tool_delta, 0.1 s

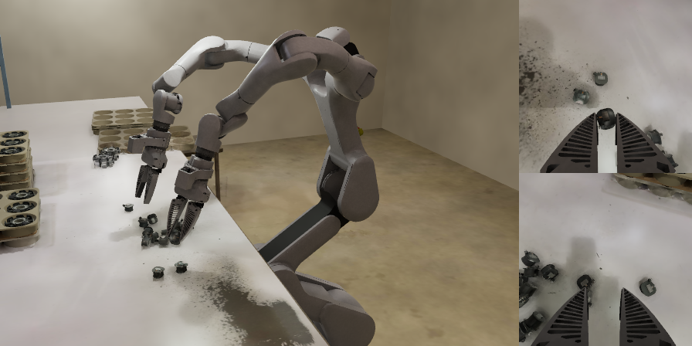R -399 733 1774, -27 95 -18, -59 -2 81, 56. L -244 733 1484, -34 91 -24, -90 -23 38, 31. Base. Camera 820, 0 34 94, 100 0 0

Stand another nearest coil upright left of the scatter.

R504476500494492513501 L552473514504525508487 B500500500
